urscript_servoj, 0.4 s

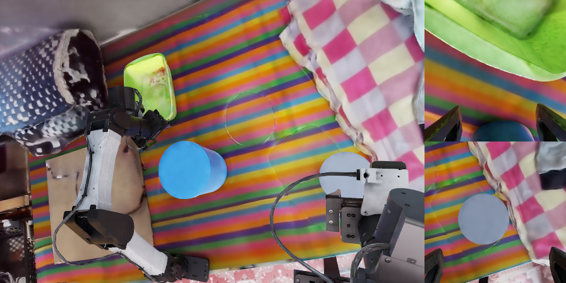R joints -13 77 99 -85 -5 -12, 273 -276 306, 46 -1 -89, 1 -100 2, 98. L joints 8 124 110 -74 2 -37, 426 283 95, 5 -3 -100, 70 -71 5, 69. Camera 302 -193 871, 11 36 -93, 4 -93 -35
servoj([-0.2209, 1.3492, 1.7272, -1.4786, -0.0903, -0.2154]) # right
rq_move(0) # right
servoj([0.1376, 2.1659, 1.9218, -1.2877, 0.0330, -0.6374]) # left
rq_move(75) # left

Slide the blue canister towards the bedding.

servoj([0.3379, 2.0447, 1.6291, -1.3890, 0.4240, -0.8983]) # left
rq_move(73) # left
